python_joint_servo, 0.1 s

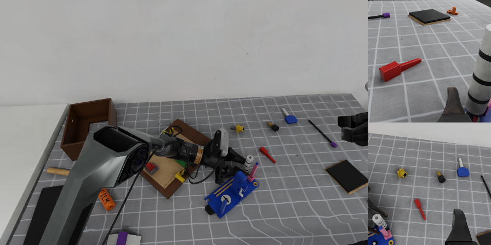R joints 7 48 -45 -6 40 3, 268 -278 298, 77 3 -64, 10 -99 7, 36. L joints -32 147 -84 81 -67 -38, 315 -123 36, -20 -94 -28, -98 20 1, 36. Camera 11 38 597, 66 2 -75, 0 -100 -3
right.servo_j([0.114, 0.846, -0.794, -0.100, 0.700, 0.048])
right.gripper.move(0.036)
left.servo_j([-0.557, 2.574, -1.471, 1.412, -1.161, -0.655])
left.gripper.move(0.036)

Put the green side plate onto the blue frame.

left.servo_j([-0.557, 2.569, -1.474, 1.411, -1.170, -0.655])
